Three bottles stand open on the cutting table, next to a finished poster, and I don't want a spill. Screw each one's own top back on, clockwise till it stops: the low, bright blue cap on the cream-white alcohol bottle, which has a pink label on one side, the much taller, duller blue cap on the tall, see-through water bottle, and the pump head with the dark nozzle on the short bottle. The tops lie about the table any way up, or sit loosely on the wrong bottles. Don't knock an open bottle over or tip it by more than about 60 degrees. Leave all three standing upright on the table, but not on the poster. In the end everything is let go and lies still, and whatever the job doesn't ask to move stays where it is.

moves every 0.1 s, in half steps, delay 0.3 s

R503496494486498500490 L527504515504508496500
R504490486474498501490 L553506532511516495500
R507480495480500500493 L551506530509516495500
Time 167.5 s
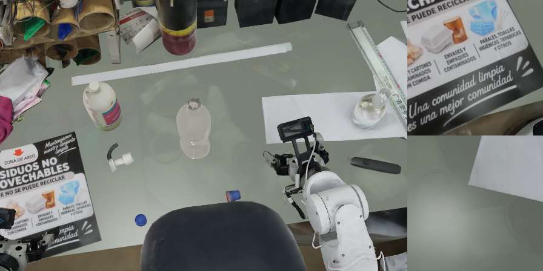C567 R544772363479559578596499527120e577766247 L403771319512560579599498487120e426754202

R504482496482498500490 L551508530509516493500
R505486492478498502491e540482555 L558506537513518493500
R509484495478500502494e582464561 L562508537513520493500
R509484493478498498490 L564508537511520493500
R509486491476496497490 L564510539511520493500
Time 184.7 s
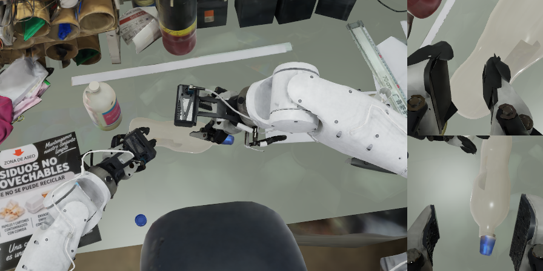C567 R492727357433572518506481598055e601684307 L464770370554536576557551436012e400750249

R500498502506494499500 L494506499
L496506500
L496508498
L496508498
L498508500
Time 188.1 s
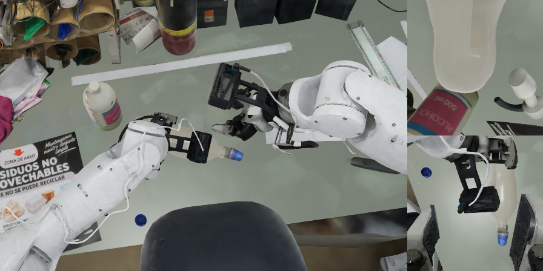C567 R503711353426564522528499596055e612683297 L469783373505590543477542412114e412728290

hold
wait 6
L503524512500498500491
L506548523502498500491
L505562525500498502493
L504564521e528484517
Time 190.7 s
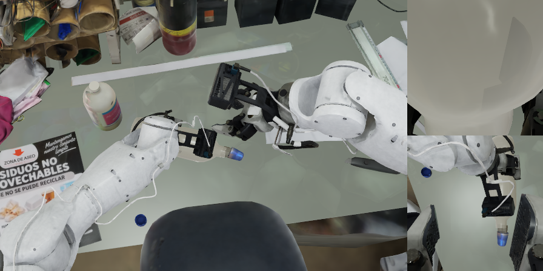C567 R503711353426564522528500596055e612683297 L472801382504591542478541412077e422723297

L516462484502486462490
L516464482502488462490
L516466482502488460490
L516470484502488462490
L516472484502488462490
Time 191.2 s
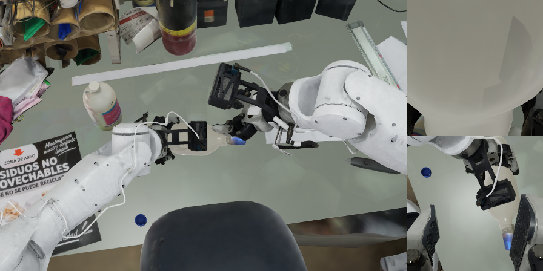C567 R503711353426564522528500596055e612683297 L475792378528585545503546411077e409726290

L516474482502488462490
L514478481502488462490
L514480481502488462490
L514482481502486462490
L514482481502486462490
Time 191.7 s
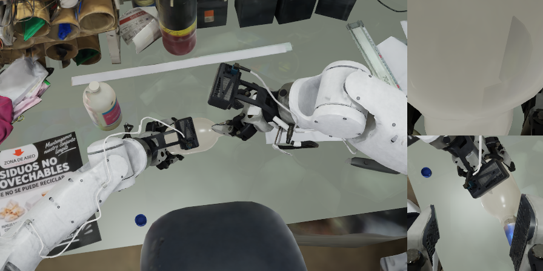C567 R503711353426564522528500596055e612683297 L479786374549571551528543414077e400730281

L516484482502488462490
L514486483502488462490
L514490483502488462490
L514492481502488462490
L514494481502488460490
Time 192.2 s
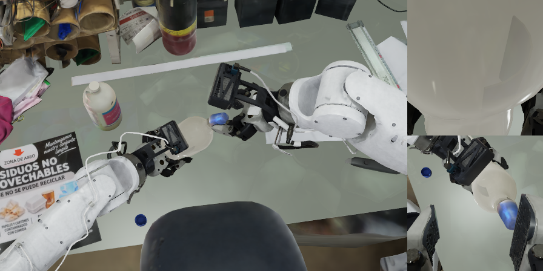C567 R503711353426564522528500596055e612683297 L483782370562551559551532420077e396736271

L512494483500488464490
L510496485499490470490
L509492489501492476490
L509492491502492478490
L509490493502492478490
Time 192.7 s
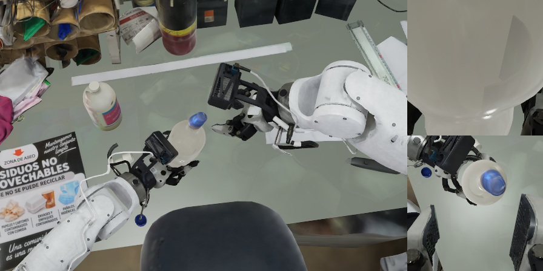C567 R503711353426564522528500596055e612683297 L486781366568529567566514426077e397743262

L509492491500494478490
L505492492500494482490
L502496496501496490490
L502496500
L502494502
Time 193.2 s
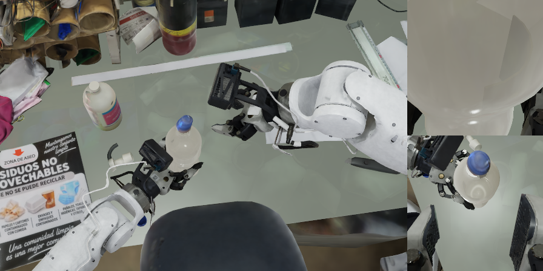C567 R503711353426564522528500596055e612683297 L488780363568515572572502431077e399747258

L502494502
L502492502
L502492500
L502494500
L502496500
hold
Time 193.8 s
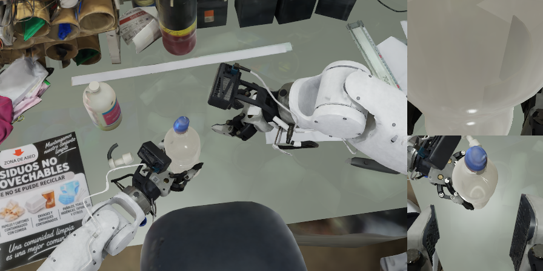C567 R503711353426564522528500596055e612683297 L488780363568514572573500432077e400748257

hold
R487516505498500496500 L481498506502500514490
R473534509499498494500 L460496512507500527490
R462552514497498490500 L448490516508500533490
R458560516495498487500 L450488515508500533490
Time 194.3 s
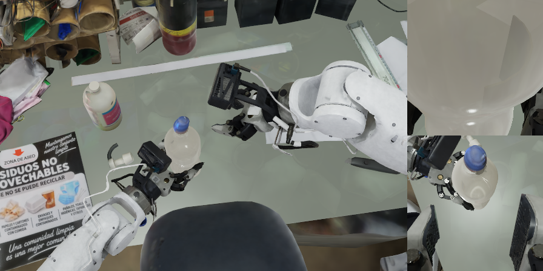C567 R503711353426564522528500596055e611683297 L488779363568514572573502432077e399747257

R467544510497498492500 L467490510508502523490
R473536509499498494500 L465488510508502523490
R474536513499500494500 L457488511507500531490
R481526508530468487500 L448476514508500535490
R494512503560436480500 L452472515510500535490
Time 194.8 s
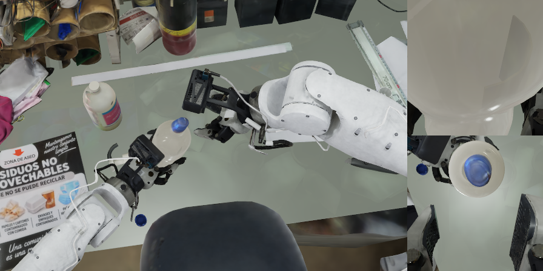C567 R495722356431569519526500597055e604683304 L477777367563525574570524432077e392741258

R500502502542456486500e500516504 L471482509506500523490
R500500500533464490500e500520504 L475484505504500519490
R498500498539454490500 L473484505504500521490
R500500500539458490500 L471480509506500521490e490488499
R500500500527472493500 L481486506504500515490e496494498
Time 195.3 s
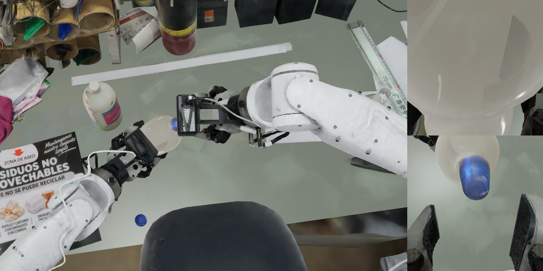C567 R493726357433572519493469595055e601684307 L466772370555536576561544435077e386734259

R498500498523474494500 L483488504503500510490
R498500500525474495500 L486494502503500510490
R500500500521476494500 L485490506503500510490
R500500498519480494500 L487492505501500508490
R500500500519482496500e500486498 L488492503503500508490
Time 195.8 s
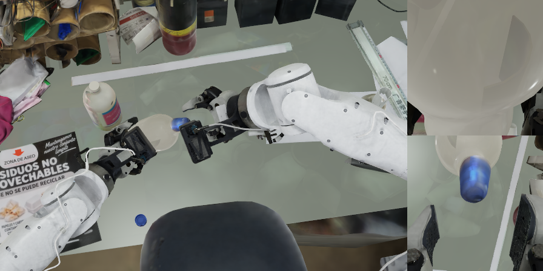C567 R493727358432571518463446575055e601687307 L461769371550540577554554436077e384731259

R500500498517480496500e500480496 L488492503503500508490
R504500502519480494500 L488494503501500508490
R502500502513488495500 L492496503501498506490
R502502502535464490500 L496498502
R502500500562434483500e499470494
